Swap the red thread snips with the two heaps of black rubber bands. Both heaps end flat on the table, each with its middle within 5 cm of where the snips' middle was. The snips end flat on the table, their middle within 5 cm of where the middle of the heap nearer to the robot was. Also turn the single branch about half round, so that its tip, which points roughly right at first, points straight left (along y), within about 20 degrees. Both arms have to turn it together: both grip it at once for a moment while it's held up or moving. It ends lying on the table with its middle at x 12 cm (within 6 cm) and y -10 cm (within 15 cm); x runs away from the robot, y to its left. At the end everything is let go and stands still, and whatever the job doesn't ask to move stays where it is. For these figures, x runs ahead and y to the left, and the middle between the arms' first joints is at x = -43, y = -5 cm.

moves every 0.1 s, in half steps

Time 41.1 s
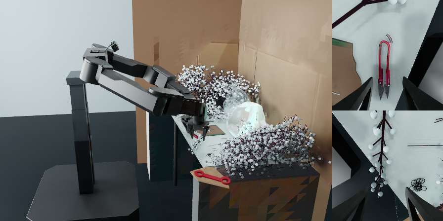C520 R542683633502600507593500462059e490603581 L538694682508599485411500454046e487615742

L501508504
L502502502
hold
hold
L508500499498502500500
L514502498498504500500
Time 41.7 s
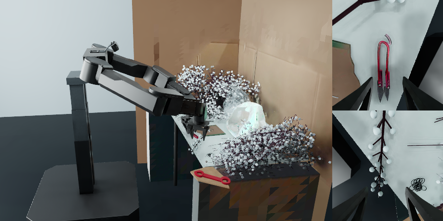C520 R542683633503600507593500462059e490603581 L538695681507598484410499456046e487615742

L514506502
L509508505
L505510507
L501514504
L500512500
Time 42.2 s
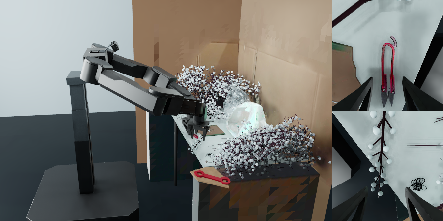C520 R542683633503600507593500462059e490603581 L540697682508598484410500456046e487616740

L500510500
L502506500500500500495
L502506500500498500495
L500506500500498500492
L498504500500500500492
